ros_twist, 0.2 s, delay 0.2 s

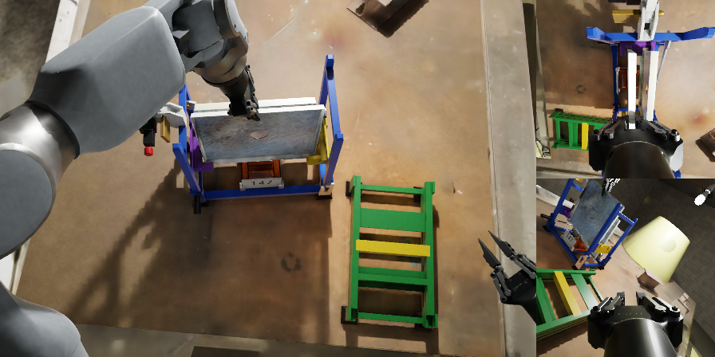R 387 -330 221, 83 48 -28, 54 -57 62, 21. L 559 112 313, 4 -25 -97, 99 16 0, 12. Camera 156 56 1149, 32 3 -95, 8 -100 0

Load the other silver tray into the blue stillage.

right_twist: {linear: {x: 0.000, y: 0.000, z: 0.000}, angular: {x: 0.00, y: 0.00, z: 0.00}}
right_gripper: {position: 0.021}
left_twist: {linear: {x: 0.000, y: 0.002, z: -0.036}, angular: {x: 0.00, y: 0.00, z: 0.00}}
left_gripper: {position: 0.000}
